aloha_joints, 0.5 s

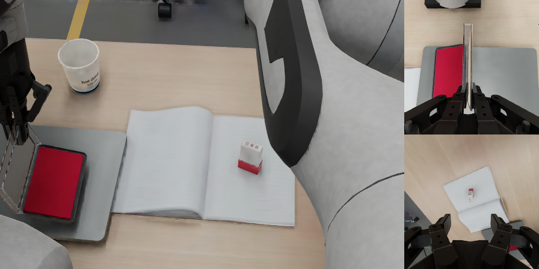R joints -13 -59 32 -164 43 116 59, 304 -105 298, 19 20 -96, -91 41 -9, 59. L joints -14 -7 27 -152 4 123 143, 305 320 130, -39 -7 -92, -4 100 -6, 6. Camera -228 -21 892, 59 6 -81, 10 -99 0
[-0.249, -0.114, 0.472, -2.650, 0.071, 2.142, 2.496, 0.07, -0.224, -1.036, 0.565, -2.858, 0.746, 2.030, 1.034, 0.70]

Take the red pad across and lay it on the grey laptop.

[-0.249, 0.012, 0.474, -2.637, 0.059, 2.232, 2.539, 0.00, -0.234, -1.036, 0.572, -2.854, 0.764, 2.026, 1.028, 0.70]
